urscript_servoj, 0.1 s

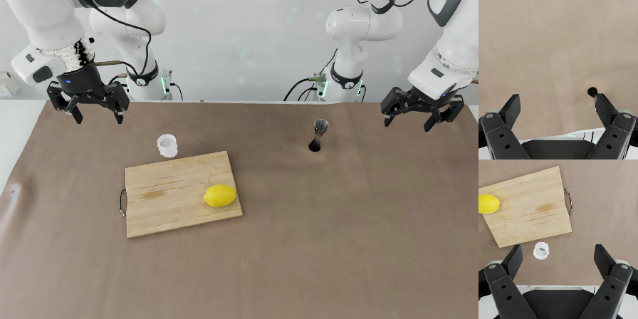R joints 2 -2 3 -97 1 96 8, 553 -333 332, 1 1 -100, -1 -100 -1, 88. L joints -4 -1 -4 -96 -2 93 3, 542 360 315, -7 -2 -100, -14 -99 3, 88. Camera 1048 -27 883, -58 1 -81, 0 100 1
servoj([0.0433, -0.0323, 0.0595, -1.6845, 0.0166, 1.6773, 0.1346]) # right
rq_move(0) # right
servoj([-0.0707, -0.0140, -0.0709, -1.6786, -0.0298, 1.6157, 0.0542]) # left
rq_move(0) # left

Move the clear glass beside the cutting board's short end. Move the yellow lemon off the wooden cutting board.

servoj([0.0599, -0.1378, 0.0682, -1.9214, 0.0235, 1.8233, 0.1623]) # right
servoj([-0.1363, 0.0614, -0.1369, -1.6852, -0.0156, 1.7125, 0.1505]) # left
